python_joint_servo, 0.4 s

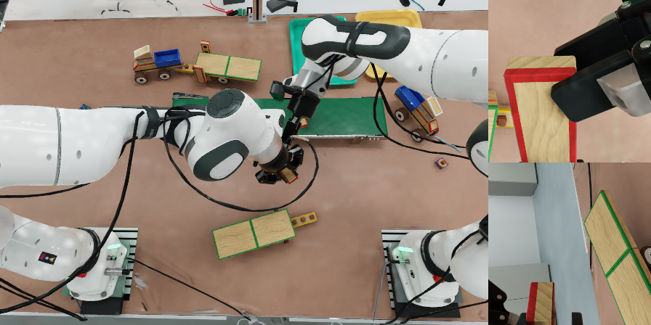R joints 34 22 0 -109 53 85 -49, 259 -67 261, -83 41 -37, 33 -17 -93, 28. L joints -16 9 -54 -124 -17 149 -85, 191 -86 262, -12 -41 -90, 51 -81 30, 31. Camera -22 4 1024, 31 4 -95, 1 -100 -4
right.servo_j([0.600, 0.392, 0.002, -1.904, 0.930, 1.486, -0.849])
right.gripper.move(0.028)
left.servo_j([-0.277, 0.156, -0.946, -2.157, -0.294, 2.605, -1.475])
left.gripper.move(0.031)

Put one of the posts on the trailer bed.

right.servo_j([0.600, 0.393, 0.012, -1.898, 0.928, 1.486, -0.851])
left.servo_j([-0.277, 0.161, -0.949, -2.160, -0.300, 2.618, -1.467])
left.gripper.move(0.000)
